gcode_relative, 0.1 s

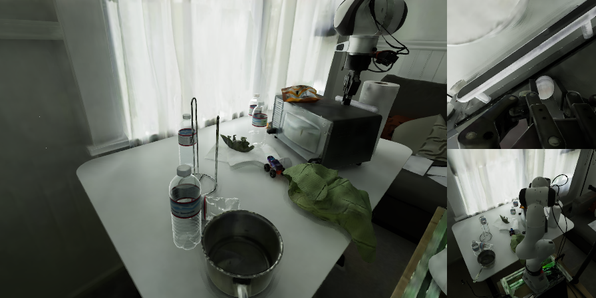R 452 -400 219, 0 0 -100, -56 83 0, 26. Camera 105 493 419, 69 -57 -45, -63 -78 3

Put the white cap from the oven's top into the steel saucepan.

G91 G1 X-0.2 Y3.4 Z14.5 A0.0 B0.0 C0.0 S0.0
